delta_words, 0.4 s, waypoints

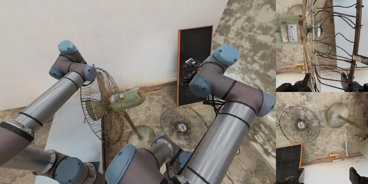R 293 491 515, -3 88 47, -100 -2 -3, 88. L -369 557 676, -2 93 36, -99 2 -11, 62. Camera 1294, -2 73 68, 100 3 0

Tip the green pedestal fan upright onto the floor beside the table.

L right 29 up 5 near 1 tipleft 2 close 41
